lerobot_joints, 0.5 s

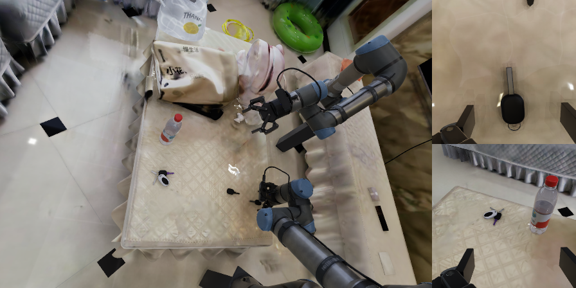R joints -21 -115 -95 -6 81 5, 449 102 294, 43 70 -57, 85 -53 0, 87. L joints -141 -96 -137 -37 90 -77, 134 192 19, 0 0 -100, 43 -90 0, 87. Camera 542 692 957, -6 -53 -84, -77 -52 38
{"right_j1.pos": -21.5, "right_j2.pos": -114.6, "right_j3.pos": -95.0, "right_j4.pos": -5.6, "right_j5.pos": 81.4, "right_j6.pos": 5.3, "right_grip.pos": 100, "left_j1.pos": -141.0, "left_j2.pos": -96.0, "left_j3.pos": -137.2, "left_j4.pos": -37.3, "left_j5.pos": 90.3, "left_j6.pos": -77.1, "left_grip.pos": 100}

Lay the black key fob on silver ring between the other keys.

{"right_j1.pos": -21.5, "right_j2.pos": -114.6, "right_j3.pos": -95.0, "right_j4.pos": -5.6, "right_j5.pos": 81.4, "right_j6.pos": 5.3, "right_grip.pos": 100, "left_j1.pos": -141.4, "left_j2.pos": -95.9, "left_j3.pos": -138.2, "left_j4.pos": -35.9, "left_j5.pos": 90.3, "left_j6.pos": -82.6, "left_grip.pos": 17}
